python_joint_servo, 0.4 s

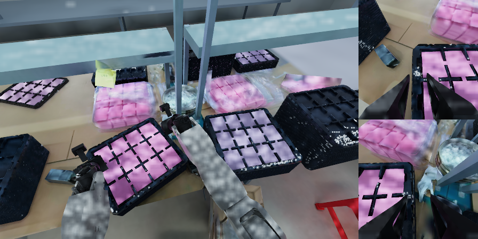R joints -22 3 30 78 -2 -54 7, 683 123 155, 59 38 -71, 56 -83 2, 52. L joints -15 6 14 -117 39 50 -44, 463 437 153, 57 44 -70, 61 -79 -1, 38. Torso joints -214. Base. Head 0 50. Camera 159 60 809, 65 0 -76, 0 -100 0
right.servo_j([-0.378, 0.054, 0.523, 1.363, -0.029, -0.936, 0.114])
right.gripper.move(0.052)
left.servo_j([-0.268, 0.105, 0.244, -2.034, 0.678, 0.865, -0.770])
left.gripper.move(0.038)
torso.move(-0.214)
base.move(0.000, 0.000, 0.000)
head.move(0.000, 0.873)

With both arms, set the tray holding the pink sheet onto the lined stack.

right.servo_j([-0.484, 0.081, 0.599, 1.219, -0.119, -0.911, 0.108])
right.gripper.move(0.045)
left.servo_j([-0.236, 0.131, 0.257, -1.986, 0.706, 0.862, -0.760])
left.gripper.move(0.044)
